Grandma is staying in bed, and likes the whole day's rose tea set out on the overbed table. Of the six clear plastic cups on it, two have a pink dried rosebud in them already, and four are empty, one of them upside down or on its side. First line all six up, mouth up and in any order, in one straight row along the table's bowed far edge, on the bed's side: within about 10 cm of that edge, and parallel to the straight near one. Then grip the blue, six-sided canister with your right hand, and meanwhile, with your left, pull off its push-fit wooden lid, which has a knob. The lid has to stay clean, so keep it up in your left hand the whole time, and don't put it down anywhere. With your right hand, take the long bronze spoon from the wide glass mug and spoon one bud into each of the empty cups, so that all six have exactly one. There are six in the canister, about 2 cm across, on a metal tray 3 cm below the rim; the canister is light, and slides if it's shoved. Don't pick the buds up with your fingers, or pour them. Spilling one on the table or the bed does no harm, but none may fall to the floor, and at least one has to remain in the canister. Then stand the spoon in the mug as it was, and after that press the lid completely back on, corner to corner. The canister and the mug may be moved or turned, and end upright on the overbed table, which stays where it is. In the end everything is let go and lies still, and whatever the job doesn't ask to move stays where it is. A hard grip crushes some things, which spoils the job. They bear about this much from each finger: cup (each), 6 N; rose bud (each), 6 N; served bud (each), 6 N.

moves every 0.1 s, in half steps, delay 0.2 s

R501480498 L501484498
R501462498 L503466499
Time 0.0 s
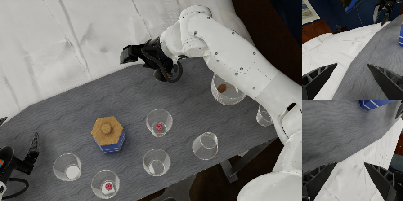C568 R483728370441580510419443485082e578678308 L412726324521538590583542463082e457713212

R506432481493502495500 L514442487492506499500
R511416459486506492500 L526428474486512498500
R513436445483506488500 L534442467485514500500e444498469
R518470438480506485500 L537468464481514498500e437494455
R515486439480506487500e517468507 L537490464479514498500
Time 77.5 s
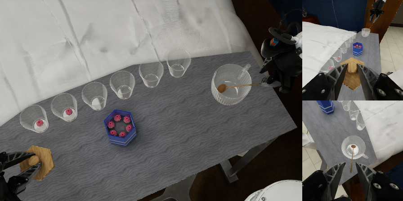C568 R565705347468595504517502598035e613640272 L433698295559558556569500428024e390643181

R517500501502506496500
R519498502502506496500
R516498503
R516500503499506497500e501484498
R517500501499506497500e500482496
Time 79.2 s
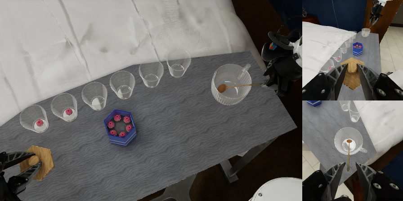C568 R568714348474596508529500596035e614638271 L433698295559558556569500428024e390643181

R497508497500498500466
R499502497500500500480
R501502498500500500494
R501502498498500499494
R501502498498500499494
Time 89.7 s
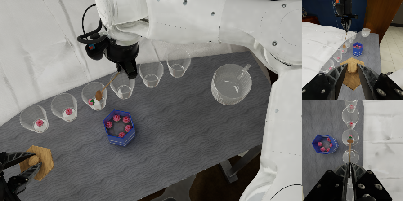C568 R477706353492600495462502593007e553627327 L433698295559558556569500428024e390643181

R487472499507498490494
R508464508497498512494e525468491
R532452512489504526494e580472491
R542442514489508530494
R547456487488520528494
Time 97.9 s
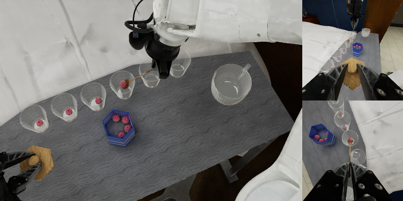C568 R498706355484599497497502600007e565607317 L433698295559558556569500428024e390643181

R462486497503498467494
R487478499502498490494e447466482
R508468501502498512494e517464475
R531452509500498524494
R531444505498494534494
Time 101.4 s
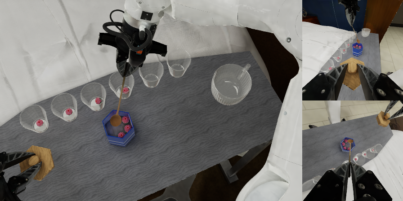C568 R480694345475592469403475506007e556609320 L433698295559558556569500428024e390643181

R492492483521500492494
R489484476527500488494
R489484476530500487494
R492504479524498491494
R496524485517496492494
R501540492509498495494
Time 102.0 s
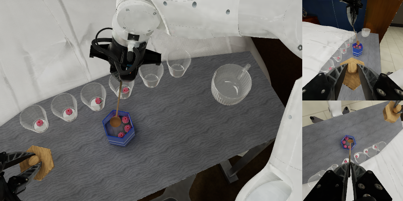C568 R478693341482598488402483503007e556603317 L433698295559558556569500428024e390643181

R500544496
R503544499
R501538498e498524514
R506530501489502500494e502528516
R508524501480504502494
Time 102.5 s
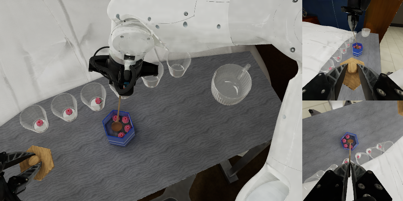C568 R477701340485599494401485501007e553604318 L433698295559558556569500428024e390643181

R511522509478506501494
R511524509478506501494
R513524510478506501494
R514524508476506500494
R512524507478506499494
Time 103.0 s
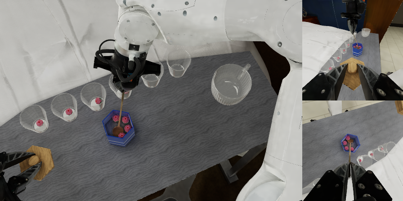C568 R479707341483596478402484506007e553611322 L433698295559558556569500428024e390643181

R509524508478504499494
R513522510475508502494
R518522514470514504494
R522524516467518505494
R523528518465518505494
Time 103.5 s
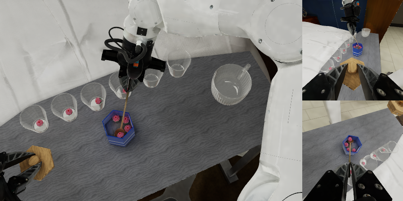C568 R482711343479589459402484514007e551619325 L433698295559558556569500428024e390643181

R526528511467522505494e508566512
R524526504470526504494e518562508
R529522499468528504494
R529522497470528504494
R531522494472530503494
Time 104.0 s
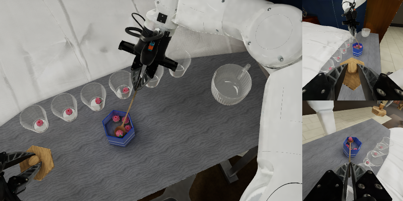C568 R487716345466572440408486536007e553633328 L433698295559558556569500428024e390643181

R532520492472532503494
R532516487473532502494
R531514483476532500494
R521508487487520501494
R519502486487518499494
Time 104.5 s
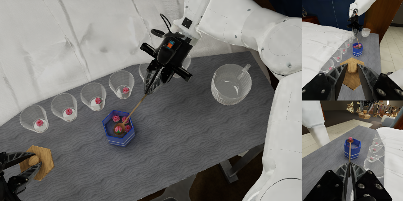C568 R494720343447556436421496562007e561641327 L433698295559558556569500428024e390643181

R514496487486522498494
R518494488487522499494
R511494494494512499494
R511488490490518498494
R513480484484526497494
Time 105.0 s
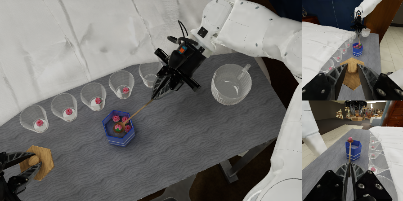C568 R498720339436549441434504575007e571640323 L433698295559558556569500428024e390643181

R516486489489518500494
R507494499497506501494
hold
hold
hold
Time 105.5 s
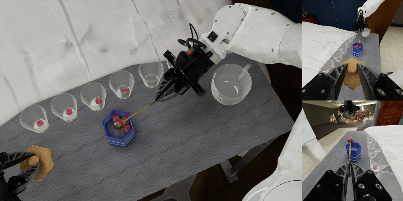C568 R500718337430546445443510581007e578639320 L433698295559558556569500428024e390643181

R511496516503506499494
R522494529503510499494
R537492544503514497494
R546492555506518496494
R539492547506516496494
R540494548506516496494
R544494556506518496494
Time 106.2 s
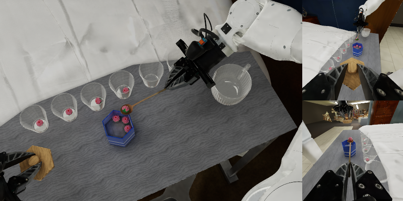C568 R507716346426549454451508587007e581638318 L433698295559558556569500428024e390643181

R541494550503516497494
R540496548503516497494
R544502554506518496494
R539502547506516496494
R537512546504516495494
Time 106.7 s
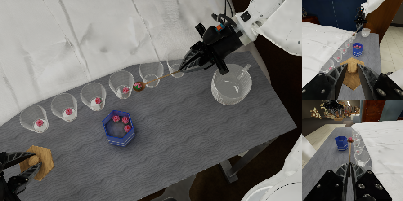C568 R517715359422552467464505593007e584638316 L433698295559558556569500428024e390643181

R541522552504518495494
R529518534503512497494
R508506512504504485494
R495496507508502471494
R487482505511500465494
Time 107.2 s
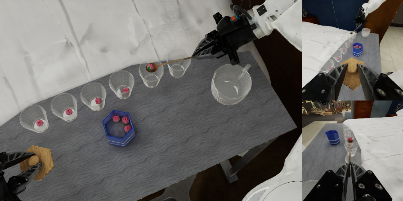C568 R525718369421558479476503597007e584639316 L433698295559558556569500428024e390643181

R484476502511500465494
R481470498512498466494e511468485
R481468498511498465494e505470489
R477466499512500468494
R478468499511498465494
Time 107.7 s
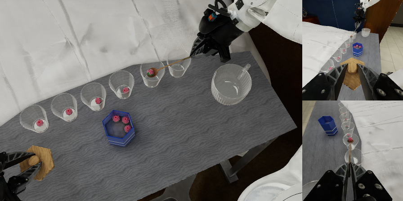C568 R523716369444582484478503597007e586629314 L433698295559558556569500428024e390643181

R479468498511496465494
R479468498511496464494
R478470495510498463494
R476472496510498463494
R470478494510496463494
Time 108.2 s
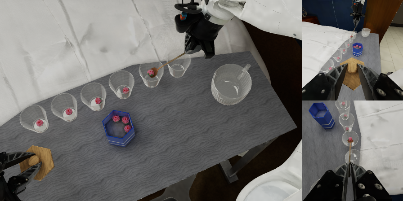C568 R519709368473596492479502598007e580619315 L433698295559558556569500428024e390643181

R465480491510496463494
R465482491509496465494
R466482494508496466494
R489472500504498491494e482490501
R509464504498498514494e542502488
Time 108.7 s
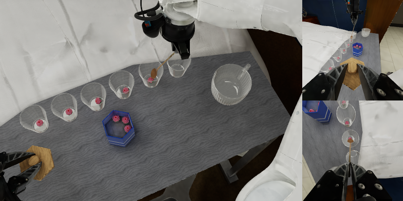C568 R512704366505600499479502598007e565610318 L433698295559558556569500428024e390643181

R527450503492506529494
R528440497490510533494
R505454474490524524494
R484472452488534512494
R470484439488534503494
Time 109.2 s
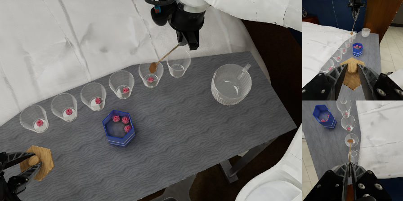C568 R515693365491599495483504599007e572609315 L433698295559558556569500428024e390643181

R467490440489534500494
R463492438487534499494
R464494437487536499494
R466496437487536499494e460422472
R473490441489536495494e447408462
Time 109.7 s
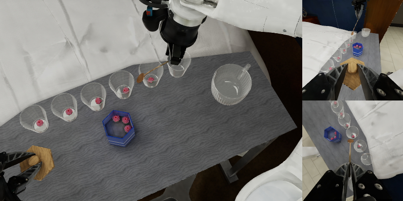C568 R507690350484598487516515598007e576608312 L433698295559558556569500428024e390643181

R473488442490536493494
R474490443490536493494
R471494440487536494494e449438463
R474494443489534495494e432430451
R487496468496518494494
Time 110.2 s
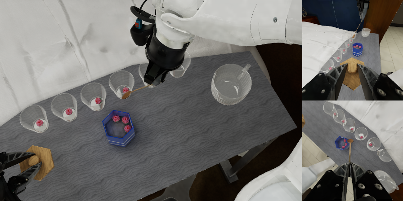C568 R498689334480596481548527584007e567593305 L433698295559558556569500428024e390643181

R491496475498514495494
R485498470494520498494e445460461
R487498468495518496494e438460456
R492498477498514495494
R497498488499508497494
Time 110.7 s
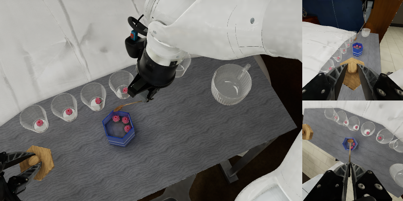C568 R492687323477595478565532569007e554581296 L433698295559558556569500428024e390643181

R498500490498506499494
R494500489498508499494e464486478
R494500489498506499494e455484472
R498500490499506497494
R498500490499506497494
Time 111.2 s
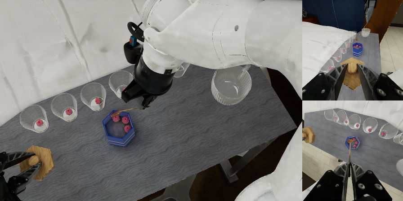C568 R491687320476594478570533564007e547577290 L433698295559558556569500428024e390643181

R496498489499506497494
R495498491498506499494e468492478
R500500496e472494484
hold
hold
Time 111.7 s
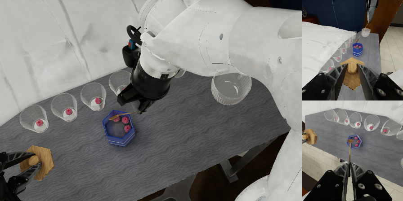C568 R489687317475594477573534559007e541575286 L433698295559558556569500428024e390643181

hold
hold
R505516498505498504494
R509534495507496509494
R516548487507496514494
R519558486507496518494
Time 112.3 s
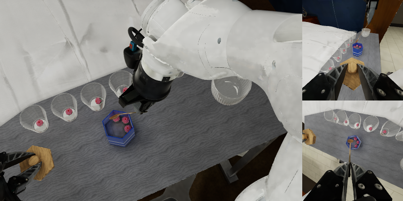C568 R490689318474594480572533561007e540575286 L433698295559558556569500428024e390643181

R516556487503496512494
R511552490499498506494
R504546495
R504544495
R504532502505500504494
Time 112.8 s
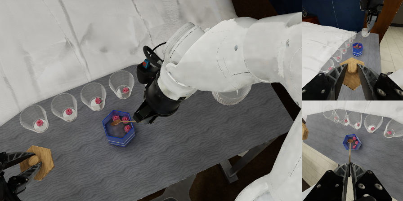C568 R493702316464592484566537566007e546578292 L433698295559558556569500428024e390643181

R508522508509498510494
R512518507508496512494
R509518508507496514494
R509516508509496515494
R510516507510496513494
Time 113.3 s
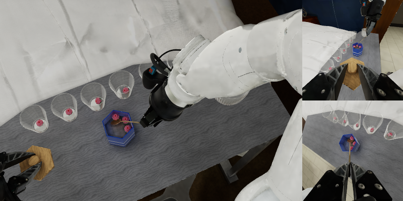C568 R494708318458590489561537570007e548582298 L433698295559558556569500428024e390643181

R512516503511492516494
R514516502513488521494
R518518499515486526494
R520518500515486526494
R519520502516484524494
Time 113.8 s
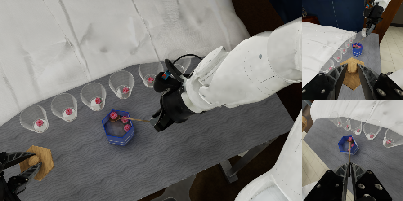C568 R496712320444583495548537580007e555586302 L433698295559558556569500428024e390643181

R518520508516482524494
R517522512517482522494
R516522518517480522494
R514524517517480521494
R515524520517480521494
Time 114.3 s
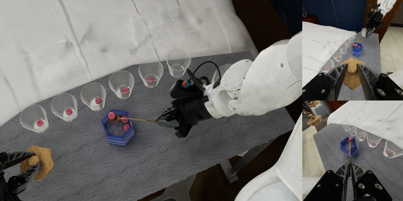C568 R500715322428569496524531592007e563595309 L433698295559558556569500428024e390643181

R511522520518478519494
R509520525519478517494
R502518525519478517494e534552517
R502518527519478517494e543556512
R499504528519478517494
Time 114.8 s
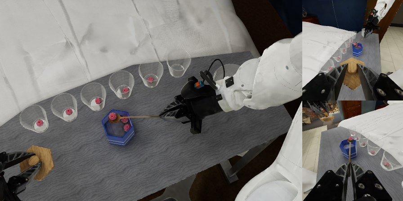C568 R502719327418556490499516599007e567606315 L433698295559558556569500428024e390643181

R500498524517480512494
R498496519512484507494e533526495
R498488519512482507494e541526491
R495476526515478511494
R496484520510486507494
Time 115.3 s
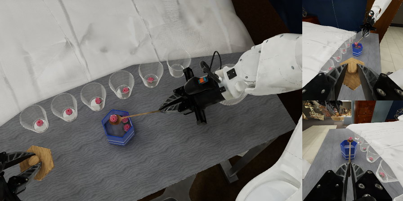C568 R502720332415550481478500598007e574615317 L433698295559558556569500428024e390643181

R499498508e510508498
Re512506497
hold
hold
hold
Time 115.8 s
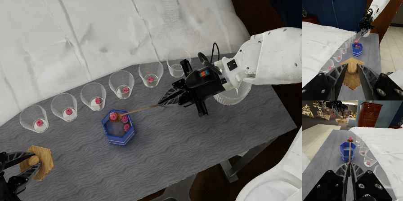C568 R501717334415547477470494595007e578618316 L433698295559558556569500428024e390643181

hold
R516498513499504497494
R531496524499508497494
R548494540499514497494e549512471
R557492544497516497494e559516464
R547490542500516500494
R547492542500516500494
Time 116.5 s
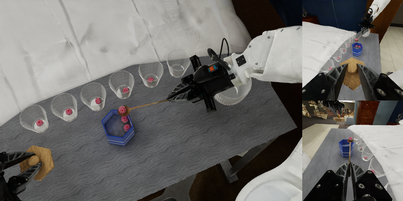C568 R509717339416550480475497597007e582618313 L433698295559558556569500428024e390643181

R555494543497516497494
R552494542499514497494
R549494543499514497494e529514478
R555496545497516497494e532516477
R549492543500516500494
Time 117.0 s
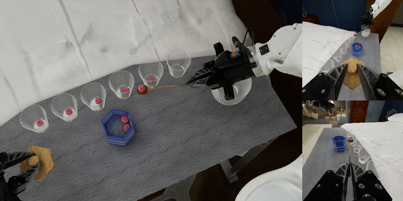C568 R521716348415551490488499599007e590620308 L433698295559558556569500428024e390643181

R552494542501516498494
R557498544497516497494
R550498541497514497494
R551508539499514497494
R554518543499516497494
